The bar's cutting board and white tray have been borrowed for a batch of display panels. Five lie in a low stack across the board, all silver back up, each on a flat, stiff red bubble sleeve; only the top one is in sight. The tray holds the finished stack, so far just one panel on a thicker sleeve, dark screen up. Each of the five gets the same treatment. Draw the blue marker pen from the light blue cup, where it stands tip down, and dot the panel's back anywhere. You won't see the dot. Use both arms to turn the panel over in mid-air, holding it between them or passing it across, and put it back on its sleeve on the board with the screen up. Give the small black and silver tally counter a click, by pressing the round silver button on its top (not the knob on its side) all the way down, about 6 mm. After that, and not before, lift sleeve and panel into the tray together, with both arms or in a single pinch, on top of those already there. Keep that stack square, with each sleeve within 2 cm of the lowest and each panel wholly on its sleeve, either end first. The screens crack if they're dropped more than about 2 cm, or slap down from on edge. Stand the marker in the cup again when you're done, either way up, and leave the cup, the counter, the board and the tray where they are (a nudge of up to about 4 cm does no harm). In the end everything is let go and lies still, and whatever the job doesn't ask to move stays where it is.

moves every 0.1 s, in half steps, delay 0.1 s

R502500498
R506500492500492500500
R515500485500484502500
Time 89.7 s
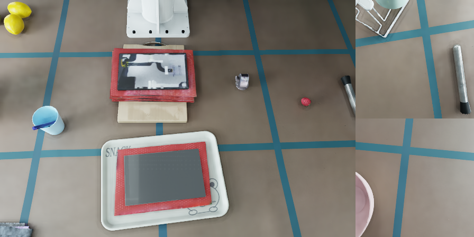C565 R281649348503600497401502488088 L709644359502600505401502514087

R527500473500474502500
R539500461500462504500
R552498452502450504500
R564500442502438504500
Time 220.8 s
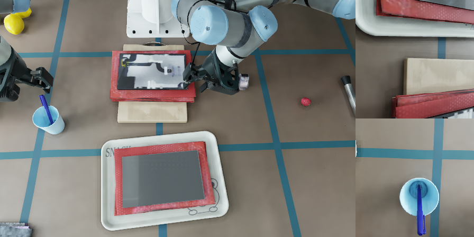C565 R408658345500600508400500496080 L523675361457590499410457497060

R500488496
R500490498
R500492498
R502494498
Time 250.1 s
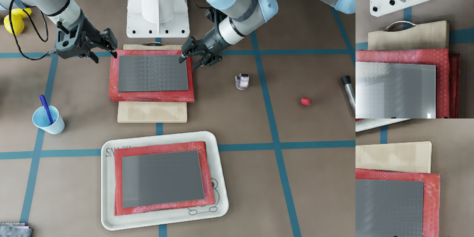C565 R455666381534594501406534497066 L520675385444583498583556503046

R506524504500502506500 L508484500501500478460
R506522504502502506500 L506486500501500480468
R504520504 L504486500501500480480
R504518504502502506500 L502488500501500482480
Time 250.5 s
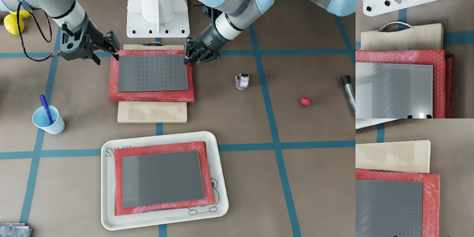C565 R455669381531595501405531497066 L521673385452587498587548503008

R504518504 L500488498501500484492
R504516504 L500490500501500484500
R504514504 L500492500500502488500
R502512504500500504500 L500494500500502490500
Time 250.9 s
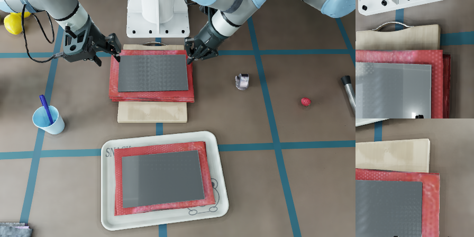C565 R456671381530595501405530497066 L521672385458591499590542503000

R502512504
R502512504
R502512504
R502512504502502504500
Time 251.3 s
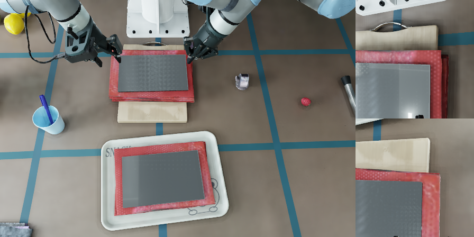C565 R456672381529596501404529497066 L521671385460592499592540503000

R502512504
R502510504
R502510504500502504500
R502510504
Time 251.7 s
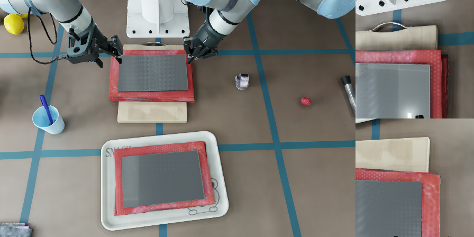C565 R457673381528596501404528497066 L521671385460592499592540503000

R502512504
R502512504500500504500
R502510504
R502508504
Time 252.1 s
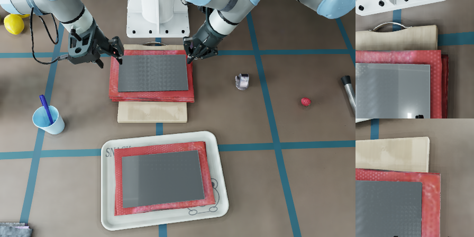C565 R457674381527596500404527497066 L521671385460592499592540502000

R500506504
R500504504
R500504504
hold
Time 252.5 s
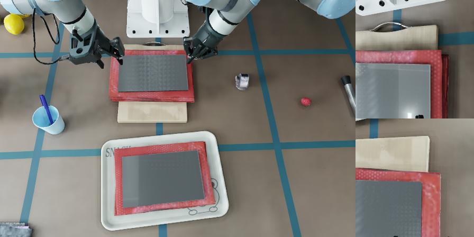C565 R457674381526596501404526497066 L521671385460592499592540502000

hold
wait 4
L502500498500498500500
L510502496502490498500
L524506493506480496500
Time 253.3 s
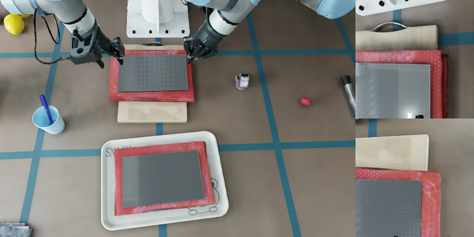C565 R457675381526597501403526497066 L521671385460592499592540503000

L540510490510468492500
L559514486516456489500
L575516483521444485500
L591518479523434483500
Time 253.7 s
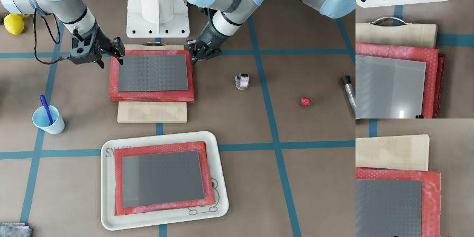C565 R457674381526597501404526497066 L526672384463593498591536518000

L603520478525422479500
L615520478527414477500
L623518479527406477500
L629518479525402475500
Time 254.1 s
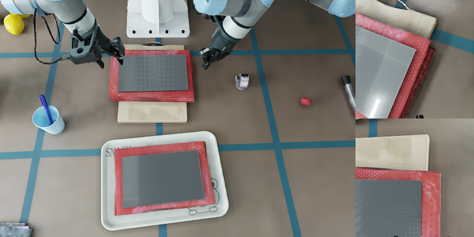C565 R457674381526597501404526497066 L539674381472596497583525550000

L633514481525398475500
L633512483523398475500
L631510485519398475500
L627508489517400477500
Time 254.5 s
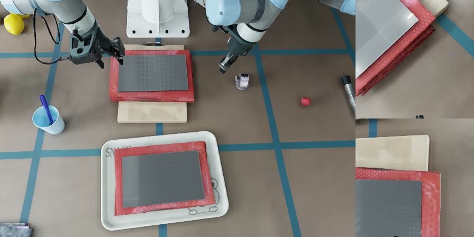C565 R457674381526597501404526497066 L554676379484599498556511582000

L620504493513404476500
L612502494511412478500
L600500496509420480500
L586500497507432482500
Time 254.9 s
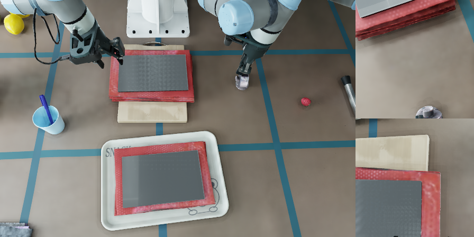C565 R457674381526597501404526497066 L568676378494600499521502598000

L568500499505444486500
L550500500504460490500
L532500499502474494500
L520500501502486496500
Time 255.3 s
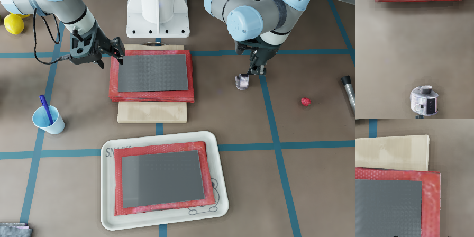C565 R457674381526597501404526497066 L576676377499600500499500600000

L510500500502492498500
L506502500
L502502500
hold
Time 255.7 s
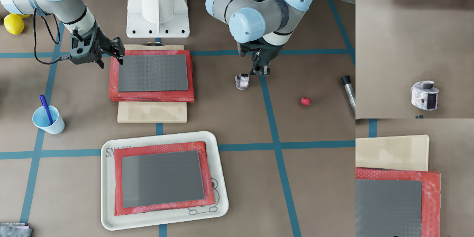C565 R457674381526597501404526497066 L577676377500600500496500600000

hold
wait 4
L490504498
L482512495
L476520495
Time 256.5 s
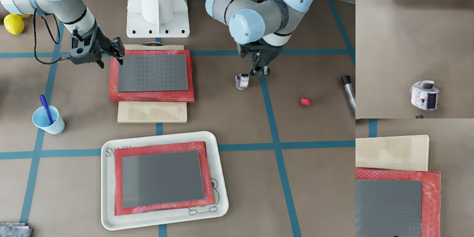C565 R457674381526597501404526497066 L577677377500600501495499600000

L472528495
L476534499
L482538503
L488536506
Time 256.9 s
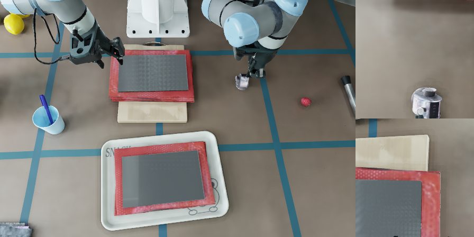C565 R457674381526597501404526497066 L574680377500600501496499600000

L494532508
L496528506
L498524506
L500518506
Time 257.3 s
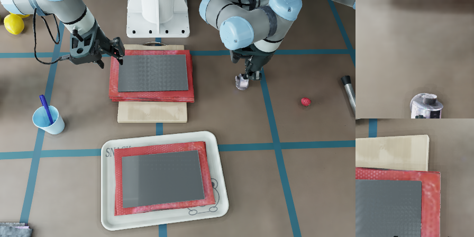C565 R457674381526597501404526497066 L573683377500600501496499600000

L502516506
L502510504
L502508504
L502506502
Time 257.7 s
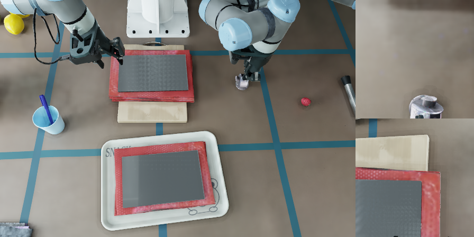C565 R457674381526597501403526497066 L573685378500600501496499600000

L502506502
L502494500
L502484498
L502472498500500500540
L502462498500500500540
L500456498498500500540
